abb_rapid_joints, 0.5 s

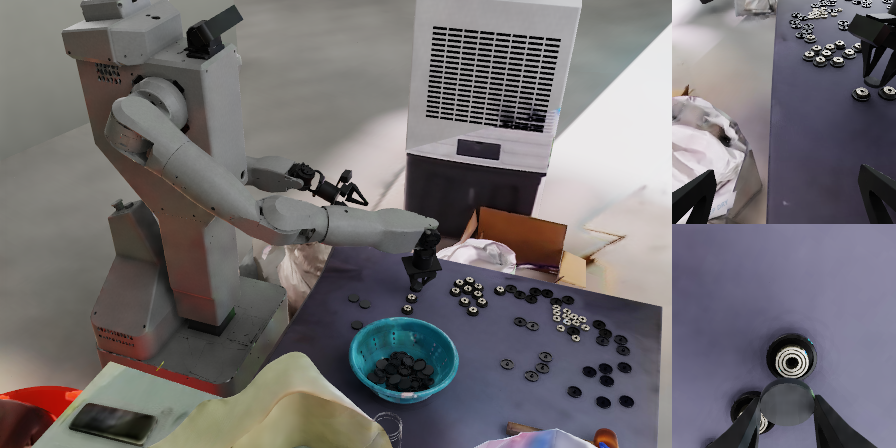R joints -62 -5 83 42 11 -2 71, 680 79 41, -10 16 -98, 84 54 0, 32. L joints -31 4 3 -125 3 26 1, 442 248 142, 92 -1 -38, -2 -100 -2, 89. Camera 977 -1451 1307, -28 78 -56, 94 34 0
T_ROB_R: MoveAbsJ [-61.8,-5.1,82.7,41.6,11.1,-2.2,71.2], vmax, fine, tool0;
T_ROB_R: g_MoveTo 31.7;
T_ROB_L: MoveAbsJ [-31.5,4.0,3.0,-125.3,3.3,26.4,1.4], vmax, fine, tool0;
T_ROB_L: g_MoveTo 89.5;

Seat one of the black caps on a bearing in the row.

T_ROB_R: MoveAbsJ [-61.2,-3.1,83.2,39.6,11.5,-2.0,70.6], vmax, fine, tool0;
T_ROB_R: g_MoveTo 25.7;
T_ROB_L: g_MoveTo 89.3;
